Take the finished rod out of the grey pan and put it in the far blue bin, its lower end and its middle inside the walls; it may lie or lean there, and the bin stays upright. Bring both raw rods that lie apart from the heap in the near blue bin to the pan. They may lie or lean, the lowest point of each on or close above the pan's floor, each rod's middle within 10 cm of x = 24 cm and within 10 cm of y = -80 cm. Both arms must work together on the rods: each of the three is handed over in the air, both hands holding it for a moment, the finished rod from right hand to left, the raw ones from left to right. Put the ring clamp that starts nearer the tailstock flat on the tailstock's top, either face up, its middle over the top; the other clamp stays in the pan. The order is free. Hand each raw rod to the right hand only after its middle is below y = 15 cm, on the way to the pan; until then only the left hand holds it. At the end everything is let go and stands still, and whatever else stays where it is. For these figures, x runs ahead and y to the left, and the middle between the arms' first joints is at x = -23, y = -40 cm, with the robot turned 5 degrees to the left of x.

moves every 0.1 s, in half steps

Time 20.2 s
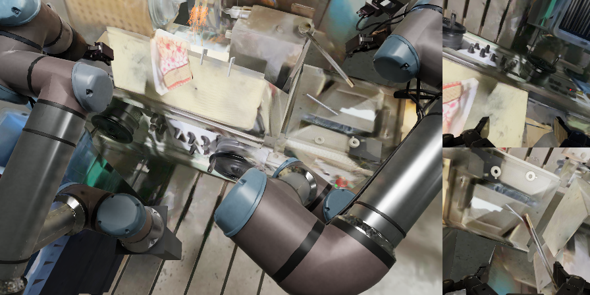C563 R596637389501588548400502498087 L410640384496589546400499495087

R524506503500492500492
R548510506500484500492
R591520512498468500477
R627528518498456500477
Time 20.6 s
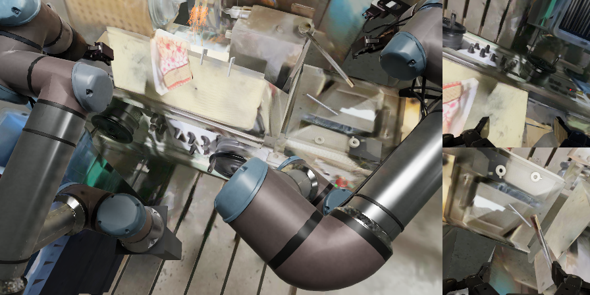C563 R601639390498588547400502491082 L410640384496589546400499495087

R661542522496442500469
R686556527496432500474
R682590533496426500468
R670622540498422500476
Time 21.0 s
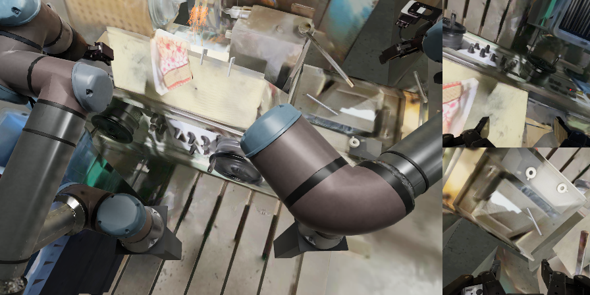C563 R622645393486589543406502465056 L410640384496589546400499495087

R624660544498428502471
R580690546498434502477
R534708548498444500482
R496722546498452500489
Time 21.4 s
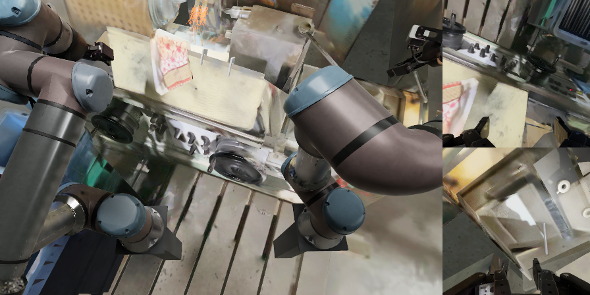C563 R634666399474589536420501441033 L410640384496589546400499495087

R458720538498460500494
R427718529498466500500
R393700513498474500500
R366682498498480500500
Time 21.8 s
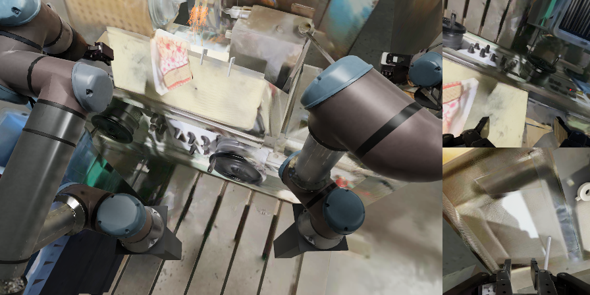C563 R626692403469590532429501429030 L410640384496589546400499495087

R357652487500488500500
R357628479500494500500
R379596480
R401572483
